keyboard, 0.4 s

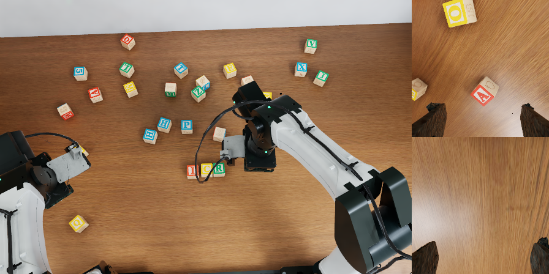R 110 809 267, -6 100 0, 1 0 100, 58. L -368 793 211, -19 93 30, 56 35 -75, 62. Camera 910, -1 93 37, 100 1 0

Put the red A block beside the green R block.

R> d109 r4 w2 k1 l2 L> a35 f36 w4 k17 e16 l4 x1
